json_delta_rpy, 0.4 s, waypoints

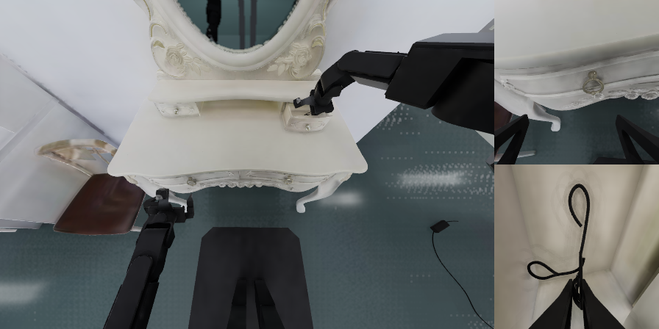R 709 -266 50, 25 -12 -96, 97 8 24, 10. L 363 285 -40, 84 13 -52, 5 -99 -16, 99. Base. Camera 216 23 466, 49 0 -87, 1 -100 0

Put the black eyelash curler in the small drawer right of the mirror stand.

{"right": {"position": {"x": 1.4, "y": -2.1, "z": -0.1}, "rotation": {"roll": -0.7, "pitch": -0.2, "yaw": -0.3}, "grip": 0.22}, "left": {"position": {"x": 0.1, "y": -0.1, "z": -0.2}, "rotation": {"roll": 0.1, "pitch": 0.0, "yaw": -0.1}}}
